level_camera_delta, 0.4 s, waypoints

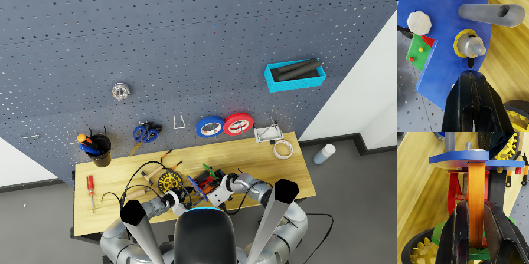R 57 1022 269, -59 80 14, -54 -52 66, 13. L -18 1057 267, 70 51 50, -37 86 -35, 0. Camera 1128, 1 90 43, 100 -1 0

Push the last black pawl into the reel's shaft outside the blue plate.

R500500500500500500487 L504500495500500500500
